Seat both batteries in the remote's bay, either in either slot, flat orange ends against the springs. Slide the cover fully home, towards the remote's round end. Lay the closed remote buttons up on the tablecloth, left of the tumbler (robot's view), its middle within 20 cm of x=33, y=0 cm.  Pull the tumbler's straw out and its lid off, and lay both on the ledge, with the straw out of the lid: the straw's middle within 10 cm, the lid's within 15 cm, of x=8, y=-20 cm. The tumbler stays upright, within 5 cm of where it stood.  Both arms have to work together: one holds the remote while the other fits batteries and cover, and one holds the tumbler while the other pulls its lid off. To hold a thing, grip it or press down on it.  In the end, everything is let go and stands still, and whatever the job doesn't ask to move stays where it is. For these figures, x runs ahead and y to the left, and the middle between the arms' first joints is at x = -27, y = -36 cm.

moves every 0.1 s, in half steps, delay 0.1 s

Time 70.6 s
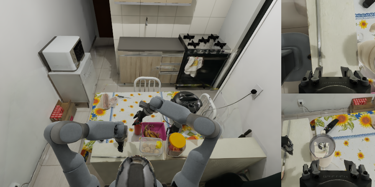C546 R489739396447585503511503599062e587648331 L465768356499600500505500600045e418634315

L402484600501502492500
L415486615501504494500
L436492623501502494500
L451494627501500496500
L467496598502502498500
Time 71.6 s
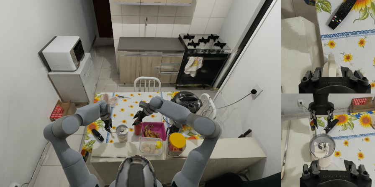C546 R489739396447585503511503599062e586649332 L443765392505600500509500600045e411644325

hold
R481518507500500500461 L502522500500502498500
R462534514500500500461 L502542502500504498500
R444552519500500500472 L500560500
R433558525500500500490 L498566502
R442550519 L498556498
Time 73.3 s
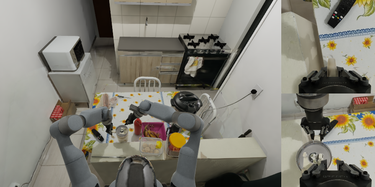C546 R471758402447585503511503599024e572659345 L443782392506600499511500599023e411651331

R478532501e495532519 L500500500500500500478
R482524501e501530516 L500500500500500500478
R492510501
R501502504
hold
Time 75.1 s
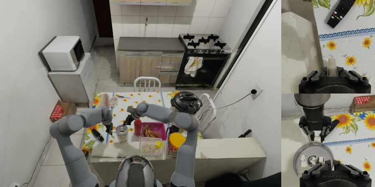C546 R467760402447585503511503599007e571662348 L443782392506600500511500599023e411651331

R500460500
R497466496
R497480494
R497492496
R499500496
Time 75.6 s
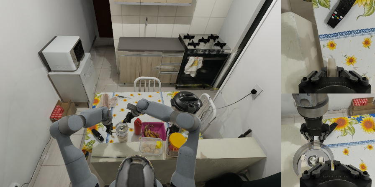C546 R468754403447585504511502599007e571659346 L443782392506600500511500599023e411651331

R499500494
R499500494
R499500494
R499500494
hold
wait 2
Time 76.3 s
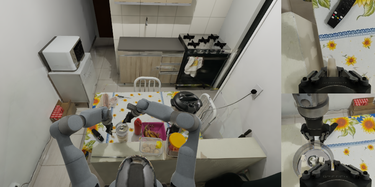C546 R468754402447585503511503599007e572659345 L443782392506600500511500599023e411651331

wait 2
R507500481 L500500500500500500526
R516500461 L500500500500500500526
R531500428 L500476502500500500522
R541500402 L500452502502500500507
R545510390 L499424506
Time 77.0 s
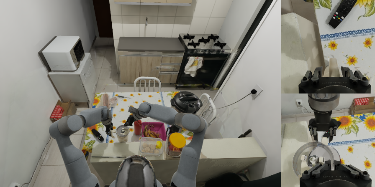C546 R473753390447585504512503599007e579657342 L443777392506600500511500599047e411649329

R545522390 L496412503
R534562422e528498483 L479412509
R519594452e502520514 L465416512
R513612478 L463438512e498478472
R504612487 L473454510e503484481
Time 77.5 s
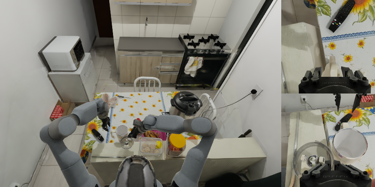C546 R480769374447584504511502599007e587657339 L437757392506600500511500599048e409642321

R501588496 L486478504
R502566500 L497490507
R501544504
R502536502
R500518502e503518508
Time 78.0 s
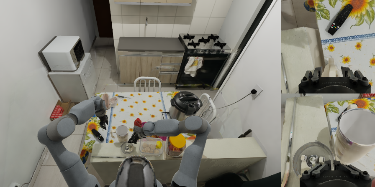C546 R480785373447585503511503599007e585666345 L435754393506600500511499599048e410640318

R500508502e505512503
R500504502
R503504504
R503504504
R502504502
R502504502
hold
R502502502502500500518
R502502502502500500518
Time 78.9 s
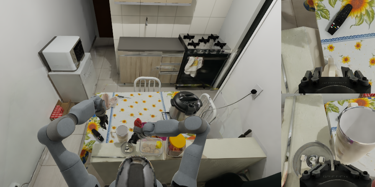C546 R480785374447585504511502599009e585668346 L436754393506600500511499599048e410640318

R502502498500500500514
R500500498500500500505
hold
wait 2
R510484498
R520468499
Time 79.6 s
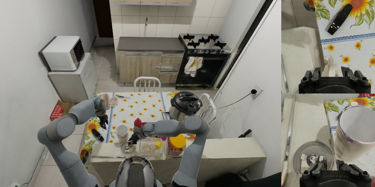C546 R480785373447585503511503599024e587666344 L436754393506600500511499599048e410640318

R526444500
R528428498
R524418500
R518414501
R510432500
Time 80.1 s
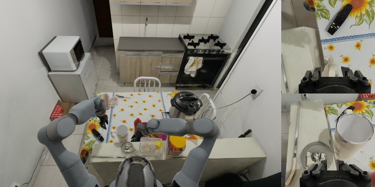C546 R487768373447585503511503599024e593659336 L436754393506600500511499599048e410640318

R506450501
R504476497
R500490502
hold
hold
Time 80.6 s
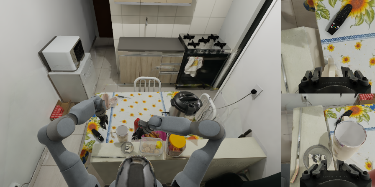C546 R488762373447585504511502599024e595655332 L436754393506600500511499599048e410640318

hold
hold
hold
hold
hold
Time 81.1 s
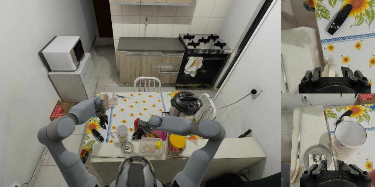C546 R488762373447585504511502599024e595655332 L436754393506600500511499599048e410640318

hold
hold
hold
hold
hold
